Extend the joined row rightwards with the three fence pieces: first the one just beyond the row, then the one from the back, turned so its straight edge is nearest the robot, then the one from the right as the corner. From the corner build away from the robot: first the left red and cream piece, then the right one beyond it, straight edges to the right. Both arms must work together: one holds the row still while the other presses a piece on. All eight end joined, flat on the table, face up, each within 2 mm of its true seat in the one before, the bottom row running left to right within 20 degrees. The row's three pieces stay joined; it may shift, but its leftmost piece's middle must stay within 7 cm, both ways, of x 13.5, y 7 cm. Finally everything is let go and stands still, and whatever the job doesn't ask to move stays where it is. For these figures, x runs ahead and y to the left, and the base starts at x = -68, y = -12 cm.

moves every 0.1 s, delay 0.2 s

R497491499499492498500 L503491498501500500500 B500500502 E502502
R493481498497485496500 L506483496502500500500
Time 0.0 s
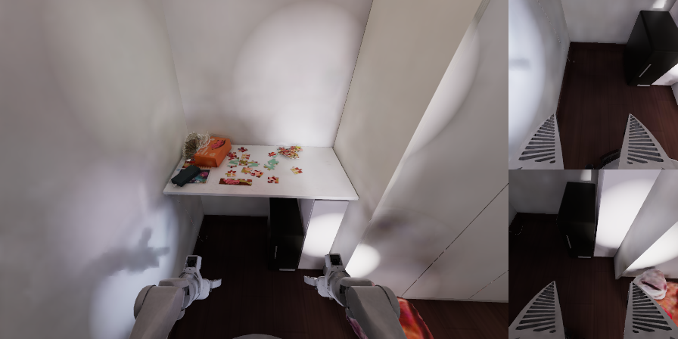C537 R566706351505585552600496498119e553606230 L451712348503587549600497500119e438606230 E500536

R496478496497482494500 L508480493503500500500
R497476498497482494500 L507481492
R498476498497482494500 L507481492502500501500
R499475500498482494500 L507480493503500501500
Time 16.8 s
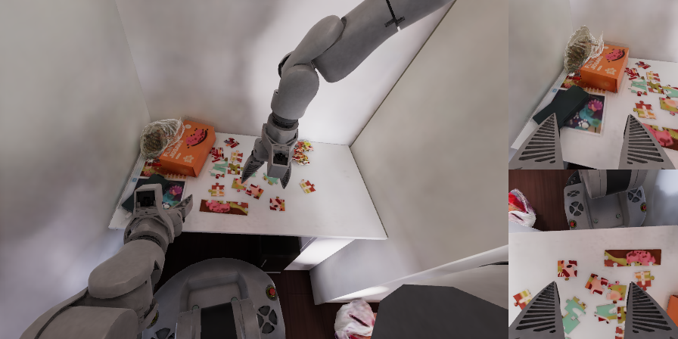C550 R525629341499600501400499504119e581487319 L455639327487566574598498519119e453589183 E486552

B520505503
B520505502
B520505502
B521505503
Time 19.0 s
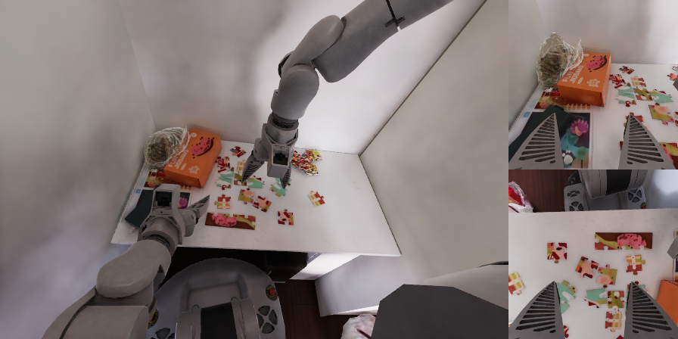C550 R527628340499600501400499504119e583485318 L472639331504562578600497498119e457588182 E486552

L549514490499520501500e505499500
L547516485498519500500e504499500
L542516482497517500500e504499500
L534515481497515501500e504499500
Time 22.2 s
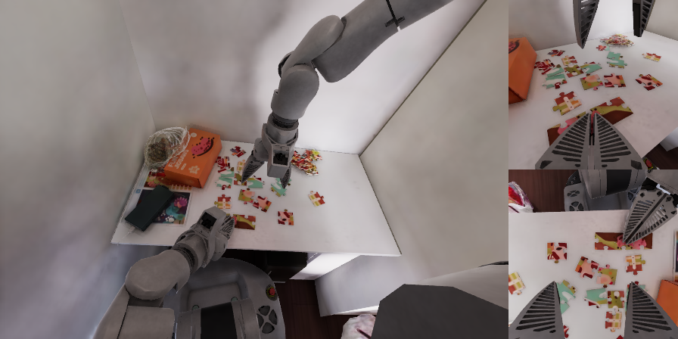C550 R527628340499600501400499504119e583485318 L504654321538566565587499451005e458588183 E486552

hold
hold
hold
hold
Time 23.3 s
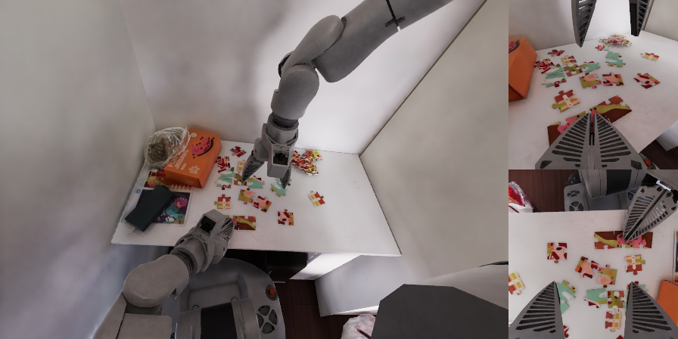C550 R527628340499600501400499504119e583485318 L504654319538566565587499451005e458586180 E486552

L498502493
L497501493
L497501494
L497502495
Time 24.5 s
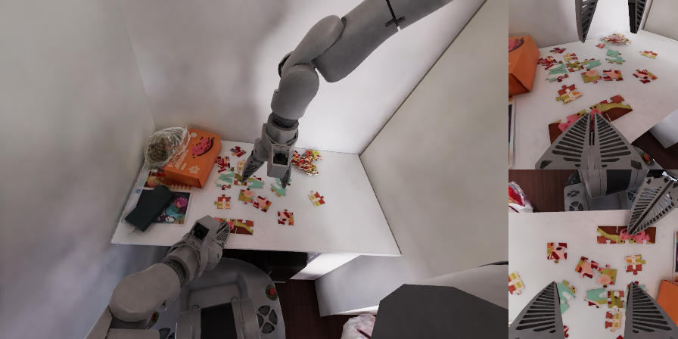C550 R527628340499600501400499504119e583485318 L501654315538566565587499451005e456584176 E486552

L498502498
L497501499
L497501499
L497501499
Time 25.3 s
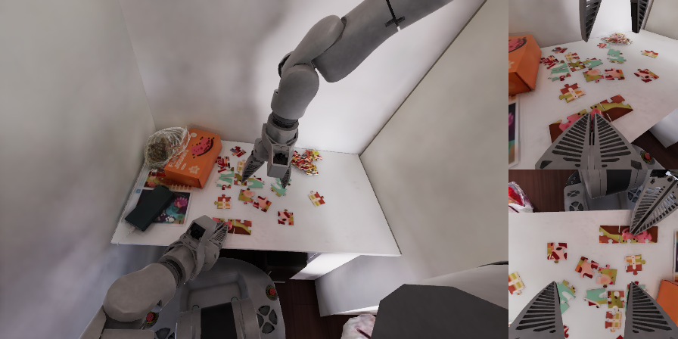C550 R527628340499600501400499504119e583485318 L500654315538566565587498451005e455584176 E486552

L501501499
L501501499
L502501500
L502501500
L502502500
L501502499
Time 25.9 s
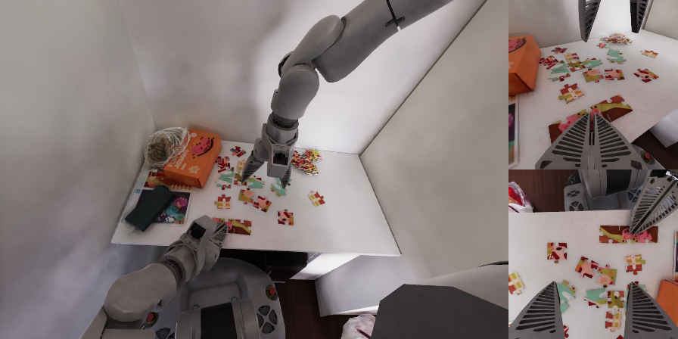C550 R527627340499600501400499504119e583485318 L500654315538566565587499451005e455584176 E486552

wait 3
L503501499
L505501499
L505501499
L503501499
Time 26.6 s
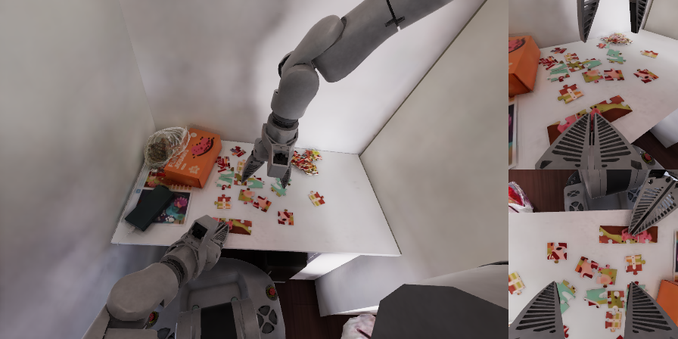C550 R527627340499600501400499504119e583485318 L501654315538566565587499451005e456584176 E486552

L502501499
L500501499
L498501499
L497501499
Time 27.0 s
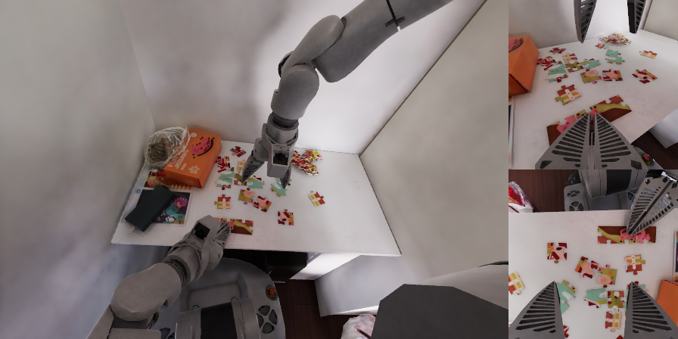C550 R527627340499600501400499504119e583485318 L502654315538566565587499451005e456584176 E486552

L496501499
L495501499
L495501500
L495501500
L495501500
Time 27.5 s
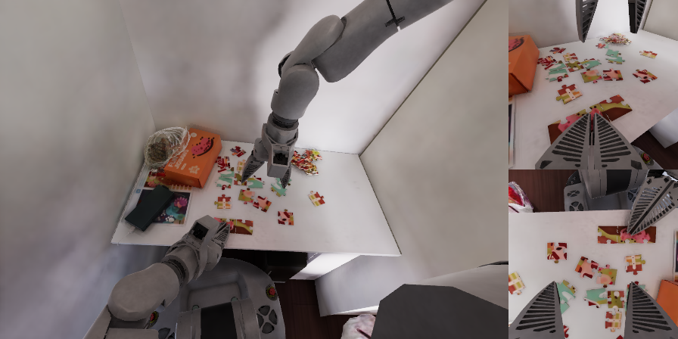C550 R527627340499600501400499504119e583485318 L501654315538566565587498451005e456584176 E486552

L494501500
L494501500
L494501500
L495501500
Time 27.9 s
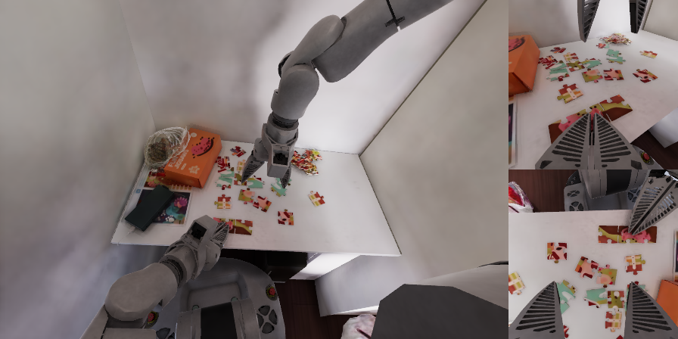C550 R527627340499600501400499504119e583485318 L500654315538566565587498451005e456584176 E486552

L497501500
L498501500
L499501500
L500501500
L500501500
L501501499
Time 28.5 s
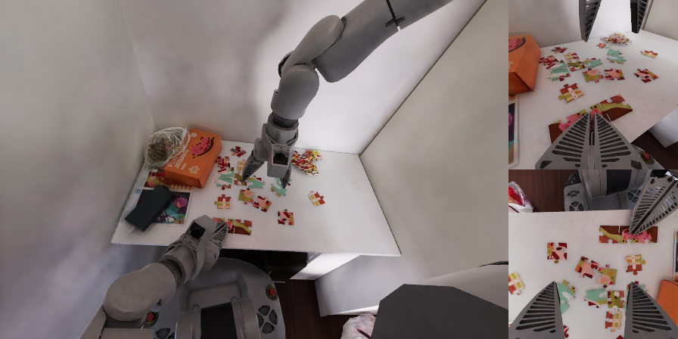C550 R527627340499600501400499504119e583485318 L500654315538566565587498451005e455584176 E486552

hold
hold
hold
hold
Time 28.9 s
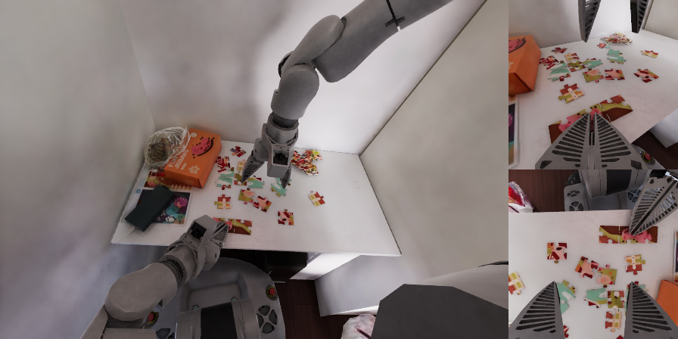C550 R527627340499600501400499503119e583485319 L500654315538566565587499451005e455584176 E486552

R499500501500499500500e498500501
R495501503501496500500e497501502
R489503504502491502500e495503504
R482505503502487503500e493505505
R478506502502483503500e491507507
R474508501502480504500e489509508
R472510498502478504500e488511509
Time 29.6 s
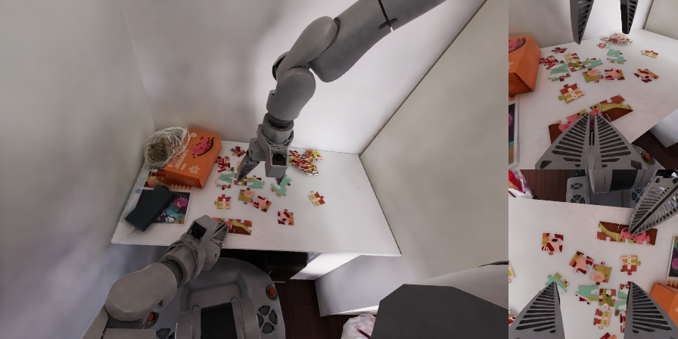C550 R524630343497600504401497489119e583488321 L502655316537566565587499451005e458585177 E486552

R471511494501475504500e486512509
R472512490501473503500e485513509
R474513488501472502500e484515509
R476514484500471502500e484516509
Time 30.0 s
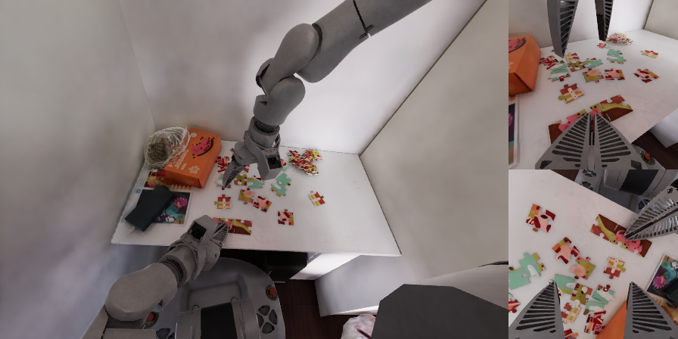C550 R513633344489599506411493456119e578492324 L502655316537566565587499451005e458585177 E486552

R480516483499471501500e483517509
R484516482499471500500e482518509
R488517483499472498500e482519508
R492517485500473497500e482519507
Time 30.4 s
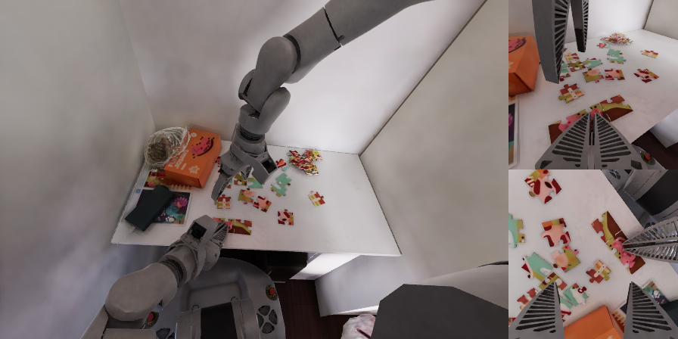C550 R502637340484599502437491423119e570496327 L500654315538566565587499451005e455584176 E486552

R496516488500475497500e484518506
R498515491500476496500e485518505
R500514495501478496500e485518504
R501513497501481495500e486517503
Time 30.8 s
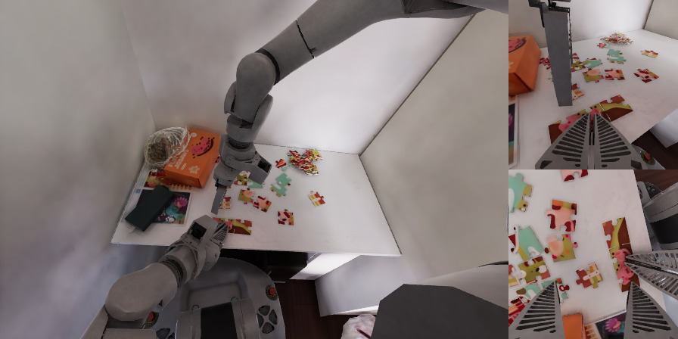C550 R498643337488599497471494405119e563503329 L500654315538566565587499451005e455584176 E486552

R500511500501483495500e487516503
R500510503502486496500e488514502
R501508503502489497500e491512501
R500506503501491497500e492510501
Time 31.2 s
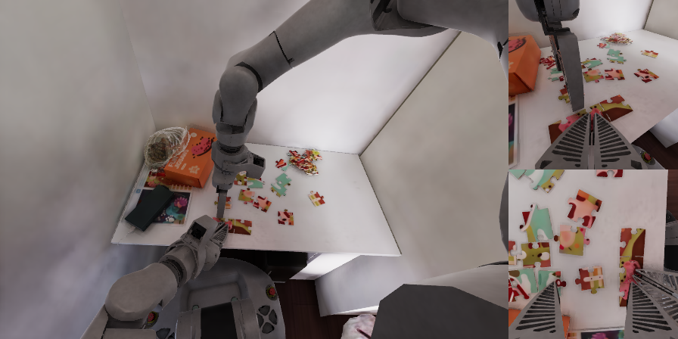C550 R498647338495600498498498400119e558509331 L500654315538566565587499451005e455584176 E486552

R500504502501493497500e493508500
R500503501501496498500e496505500
Re499502500
hold
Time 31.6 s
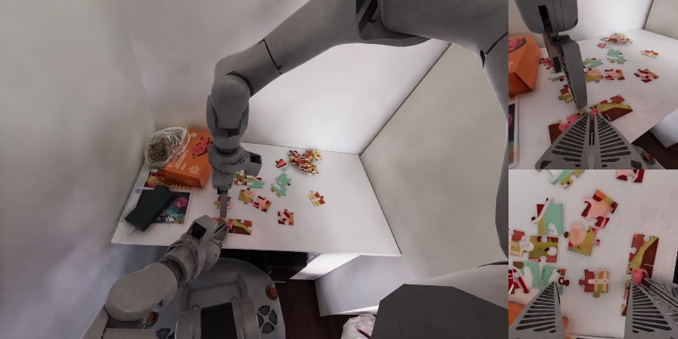C550 R498649340499600500509500400119e555513331 L500654315538566565587499451005e455584176 E486552

hold
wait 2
R499501500500500500460
R499502500500500500460
R500503499500500500461
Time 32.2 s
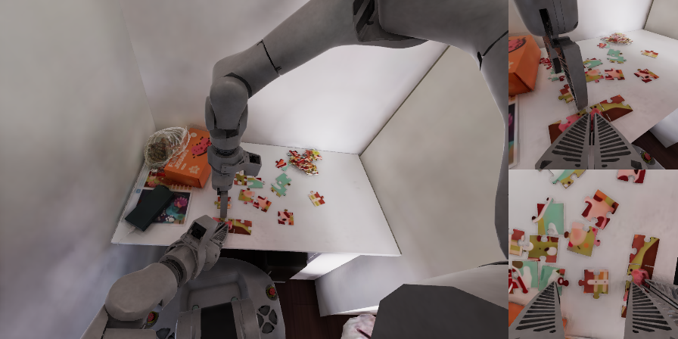C550 R498650340499600500510500400109e555513331 L500654315538566565587499451005e455584176 E486552

R500503499500500500484
R500502500500500500494
R500502502
R500502502
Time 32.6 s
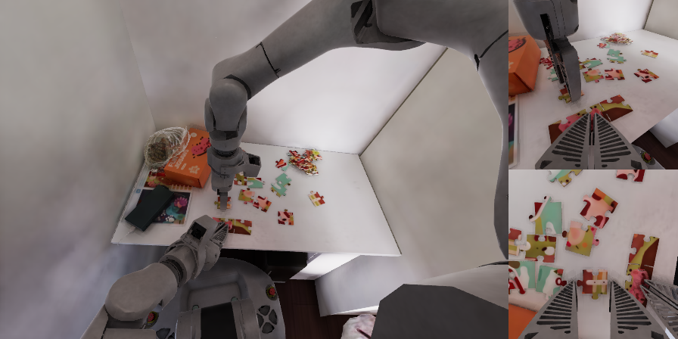C550 R498651339499600500510500401058e554514331 L500654315538566565587499451005e455584176 E486552

R500503500
R500503500
R500503500
R500503500
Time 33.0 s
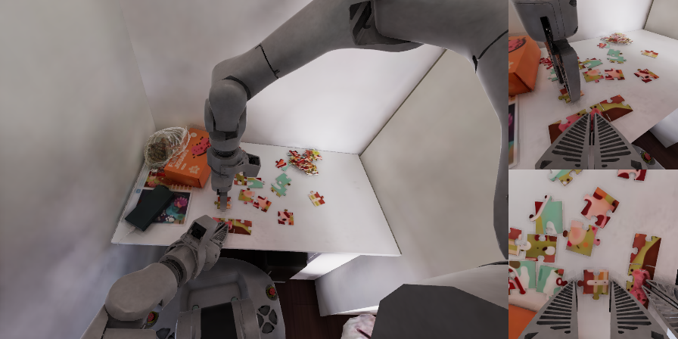C550 R497651339500600500510500401058e554515331 L500654315538566565587499451005e455584176 E486552

R500503500
R500503501
R500502502
R500502502
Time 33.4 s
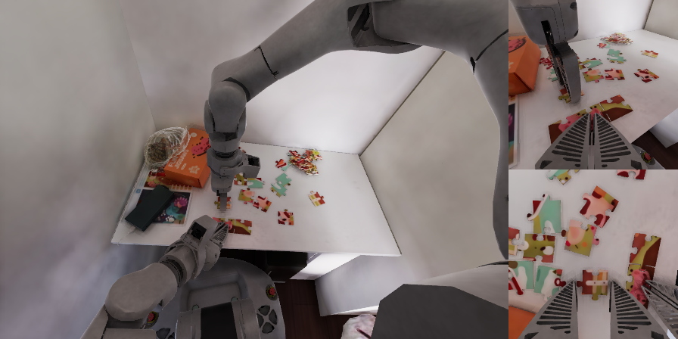C550 R497652339500600499510499401058e554515331 L500654315538566565587499451005e455584176 E486552

R501502501
R501502501
hold
hold
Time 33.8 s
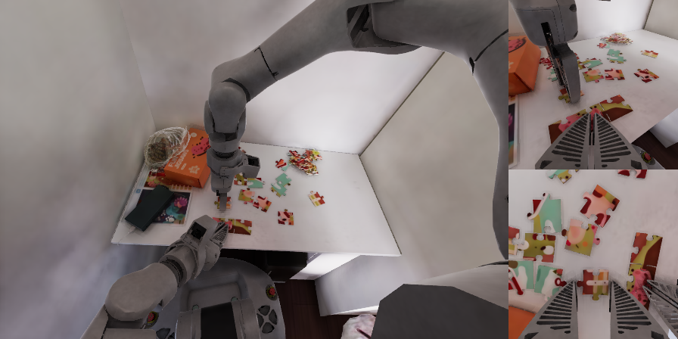C550 R497652339499600500510500401058e554515331 L500654315538566565587499451005e455584176 E486552

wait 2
R500500500500500500495
R500500500500500500495
R500500500500500500494
R500500500500500500495
hold
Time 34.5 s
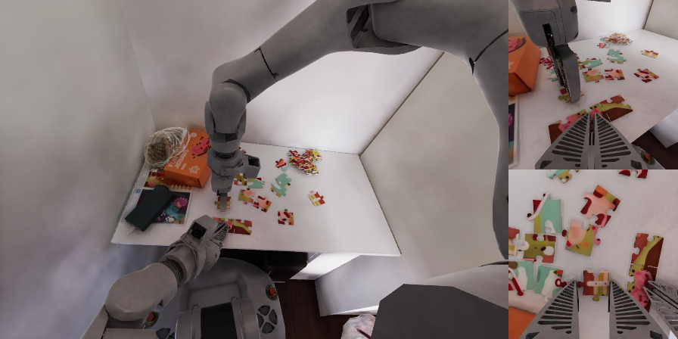C550 R497652339499600500510500401053e554515331 L500654315538566565587499451005e455584176 E486552

hold
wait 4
R500500500500500500495
R500500500500500500508
hold
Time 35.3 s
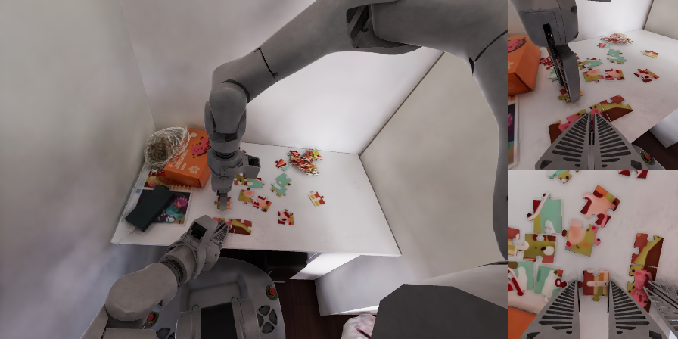C550 R497652339499600500510500401051e554515331 L500654315538566565587499451005e455584176 E486552

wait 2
R500498500
R500496500
R500486500
R500476500
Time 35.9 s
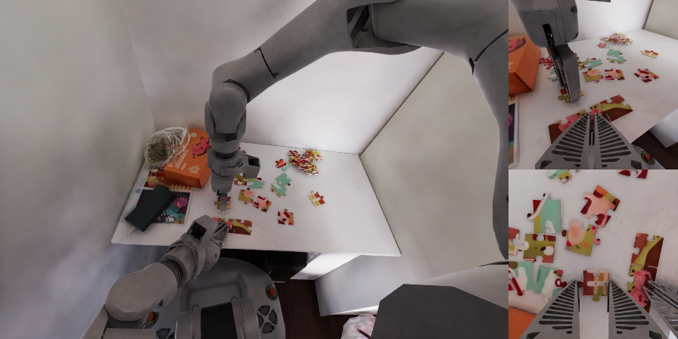C550 R497652339499600500510500401051e554515331 L500654315538566565587499451005e455584176 E486552

R500469500
R499467500
R499479500
R499491500
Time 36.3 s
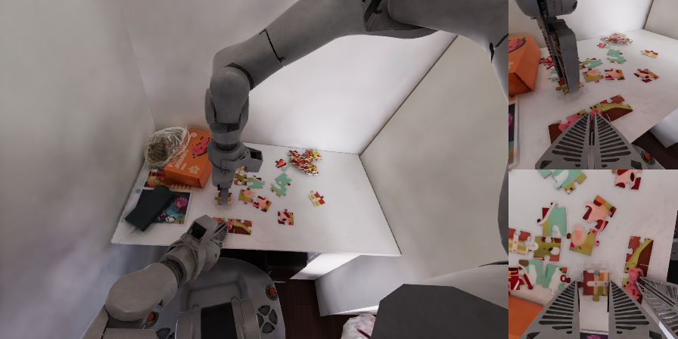C550 R498644339499600500510500401051e556510330 L500654315538566565587499451005e455584176 E486552

R500497498
R500497498
R500498498
hold
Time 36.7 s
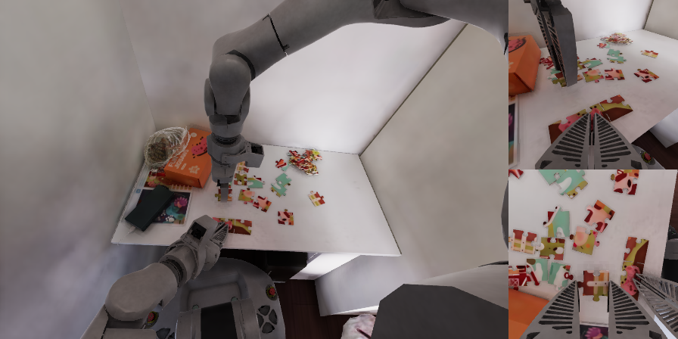C550 R498640340499600500510500401051e556507330 L500654315538566565587499451005e455584176 E486552

hold
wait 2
R507504498e508502501
R527513491500503500500e524507501
R550523479501506500500e543513500
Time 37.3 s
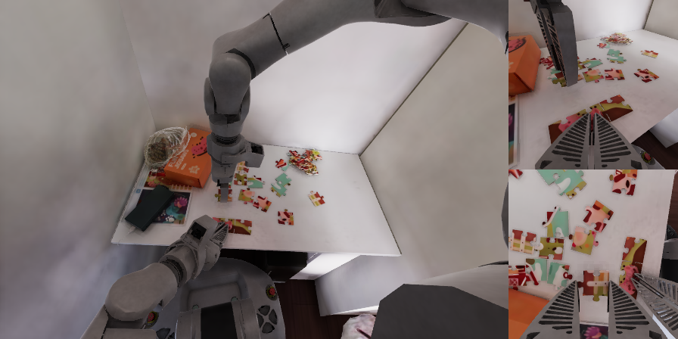C550 R498640339499600500510500401051e558507330 L500654315538566565587499451005e455584176 E486552

R561527463499508500500e556518496
R557523452498508501500e557521492
R545516452498508501500e550520489
R527509464498506501500e533514491
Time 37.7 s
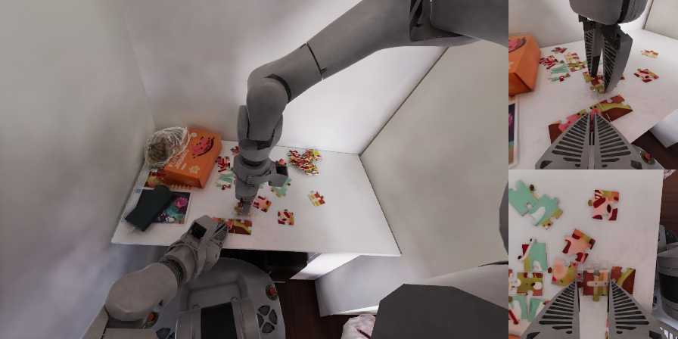C550 R517648330500600502503502400051e573511329 L500654315538566565587499451005e455584176 E486552

R512505483499503501500e514507495
R503502494
R500502498
hold
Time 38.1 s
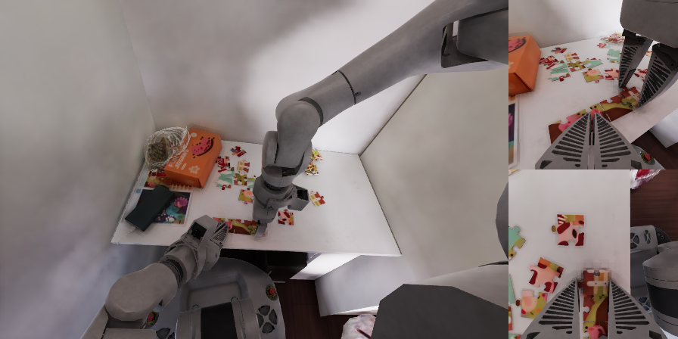C550 R527651319499600500496500400051e585516326 L500654315538566565587499451005e455584176 E486552

hold
hold
hold
hold
hold
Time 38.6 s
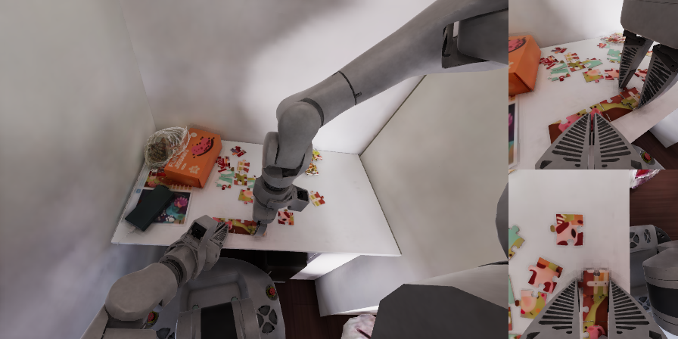C550 R527651318499600500496500400051e585516326 L500654315538566565587499451005e455584176 E486552

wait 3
R500501500500502500500
hold
R500501500
R500501500
hold
R500501501
hold
R500501500
hold
R500501500
hold
hold
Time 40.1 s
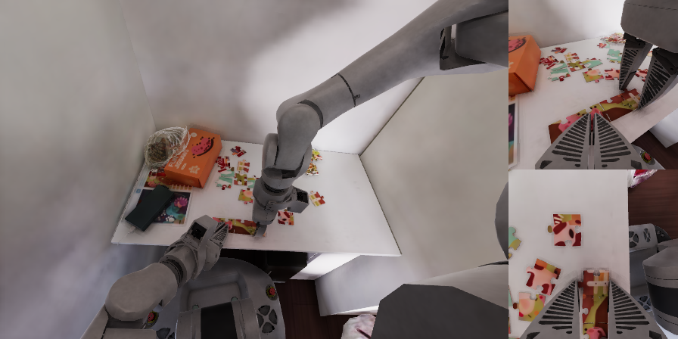C550 R527652318499600500494500400051e585516326 L500654315538566565587499451005e455584176 E486552

R500501500
hold
hold
hold
hold
hold
hold
hold
R500501500
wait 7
R499500501500499500500
hold
hold
R499500502500499500500
R498500502
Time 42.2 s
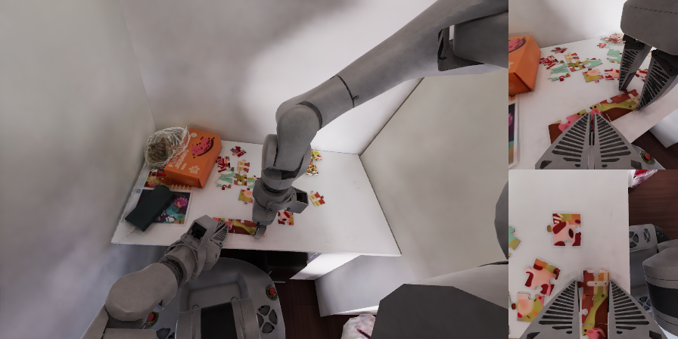C550 R527652318499600500495500400051e585517326 L500654315538566565587499451005e455584176 E486552

R498500502
R499500501
R499500501
R498500502
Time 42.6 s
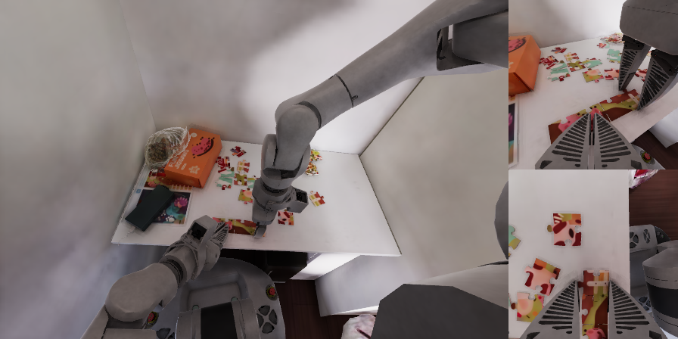C550 R527652318499600500496500400051e584517327 L500654315538566565587499451005e455584176 E486552

R498500502
R499500501
R499500501
R498500502
R498499502500499500514
R499499501500499500506
R499498503
R499496501
R499482501
R499468501
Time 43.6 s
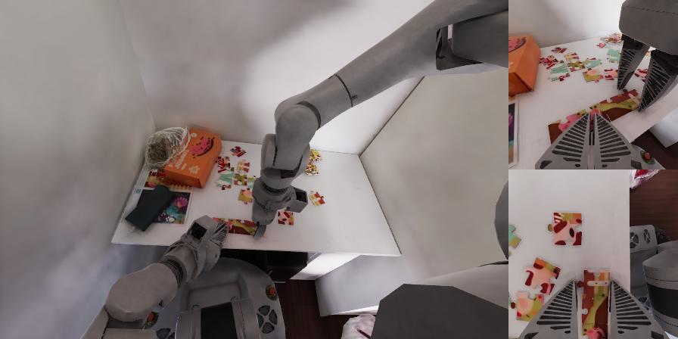C550 R527652318499600500496500400058e584516326 L500654315538566565587499451005e455584176 E486552

R499460502
R499458502
R499474502
R499490502
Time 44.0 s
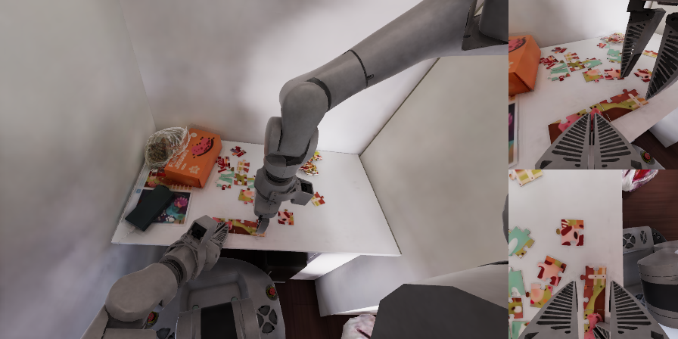C550 R527641318499600500496500400057e586509325 L500654315538566565587499451005e455584176 E486552

R500497499
R500498498
R500498498
R500498498
R499498499
hold
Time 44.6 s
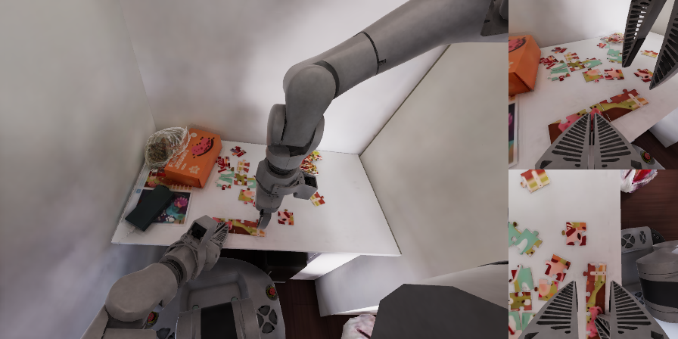C550 R527637319499600500496500400057e587506324 L500654315538566565587499451005e455584176 E486552

hold
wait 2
R499501502500501500500e499501501
R496503507500505500500e497503502
R492506515500511500500e495506503
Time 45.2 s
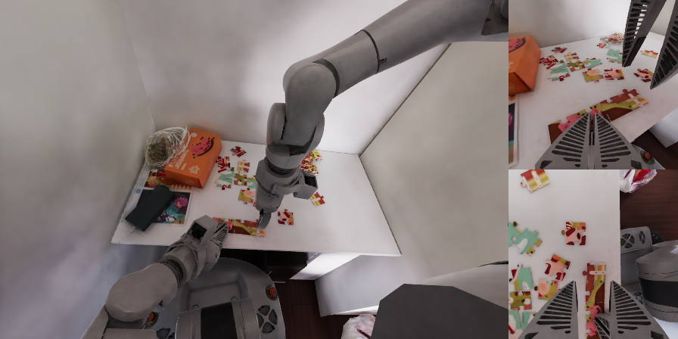C550 R527636319499600500496500400057e587506324 L500654315538566565587499451005e455584176 E486552

R487510523500517501500e492509505
R484512530500522501500e491511506
R483513538501526501500e489513507
R481515544502529501500e487516507
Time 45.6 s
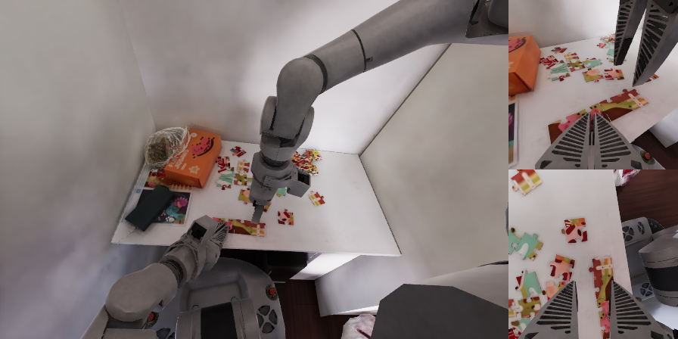C550 R524638325499600499477499403057e585508325 L500654315538566565587499451005e455584176 E486552

R482515549502531501500e486518507
R484515553502533500500e485519507
R488515555502535500500e484521506
R491514554502535500500e485521505
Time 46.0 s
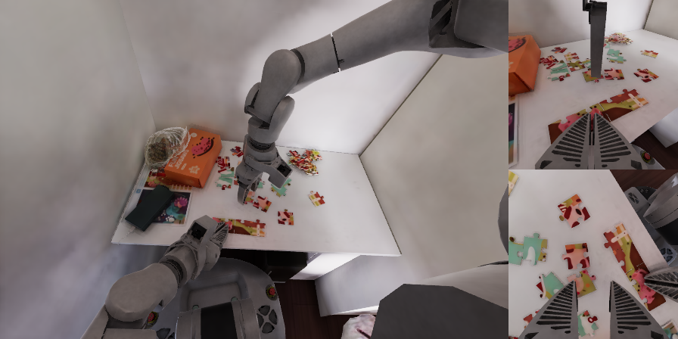C550 R517643342498600501438500421057e580513328 L500654315538566565587499451005e455584176 E486552

R495513552501534499500e485521504
R498511548500533499500e485521504
R501510542500531499500e487520502
R502509536500528499500e489518501
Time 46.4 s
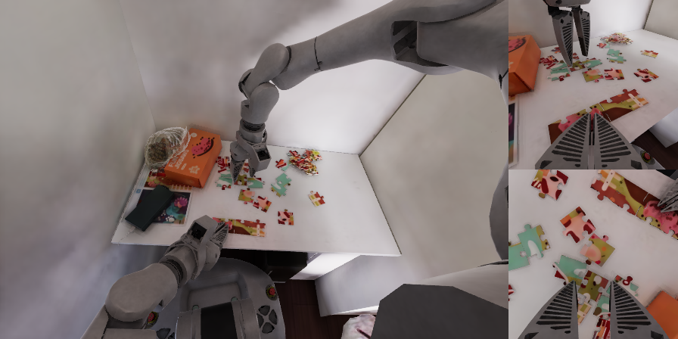C550 R513647361499600503408500461057e574521330 L500654315538566565587499451005e455584176 E486552

R503508529500524500500e490516501
R503506522499519500500e492513500
R504505516499514499500e493511500
R503504509500509499500e496507500
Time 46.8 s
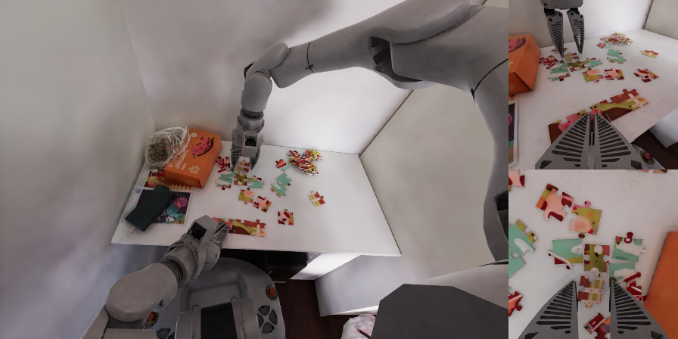C550 R513649374499600502400499499057e570527330 L500654315538566565587499451005e455584176 E486552

R502503504500504500500e499503500
R502502501
R502503500
R503503500
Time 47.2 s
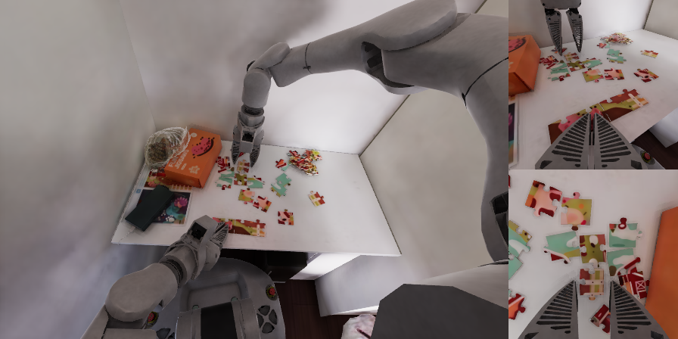C550 R512649378499600501400499509057e568529330 L500654315538566565587499451005e455584176 E486552

R503503500
R502502499
R502502499
hold
hold
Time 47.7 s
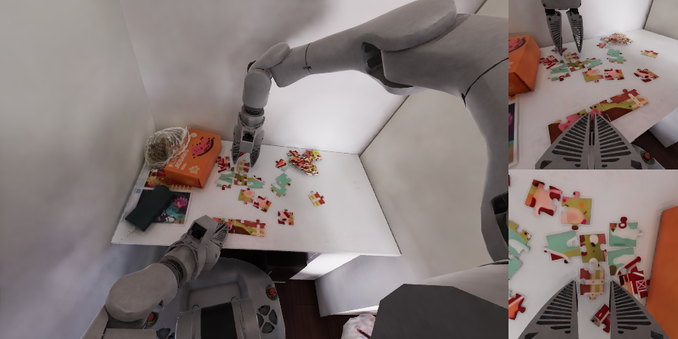C550 R513649378499600501400499509057e568530330 L500654315538566565587499451005e456584176 E486552

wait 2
R500502500500500499495
R500503500500500499495
R501503500500499500495
R501503500
R501502501
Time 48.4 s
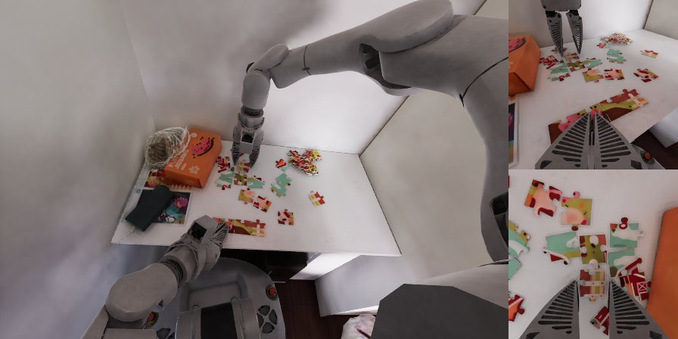C550 R513650377500600501400500509052e568530330 L500654315538566565587499451005e456584176 E486552

R501502501
R501503501
R501503501
R501502501
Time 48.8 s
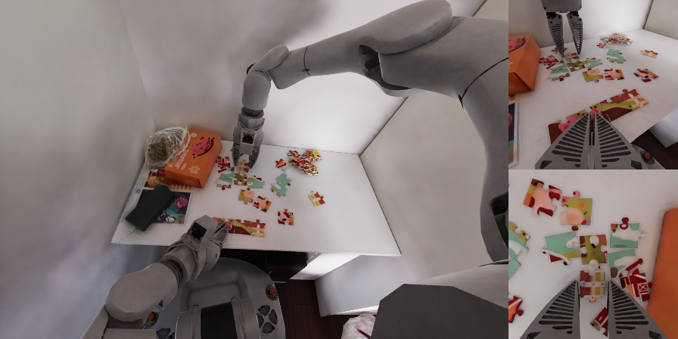C550 R513651377499600501400499509050e568530330 L500654315538566565587499451005e455584176 E486552

R501502501
R501503501
R501503501
R501502501
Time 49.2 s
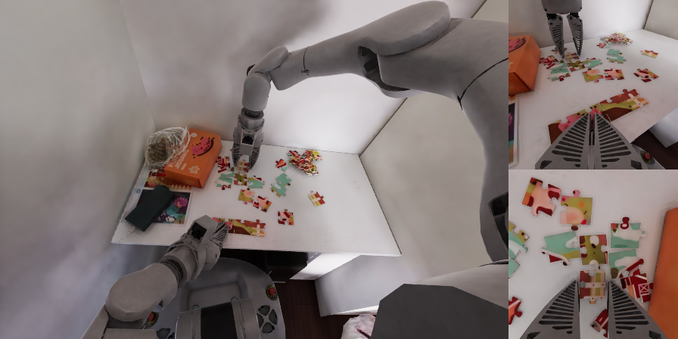C550 R513652377499600501400499509050e567531330 L500654315538566565587499451005e456584176 E486552

hold
R501501501
hold
R500501500
hold
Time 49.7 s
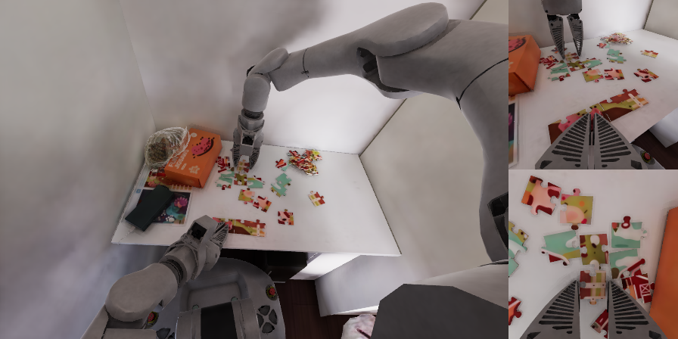C550 R513652377500600501400499509050e567531330 L500654315538566565587499451005e455584176 E486552

hold
hold
hold
R500501500
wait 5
R500501501500500500495
R500501501500500500495
R500501500500500500494
R500501500500500500494
hold
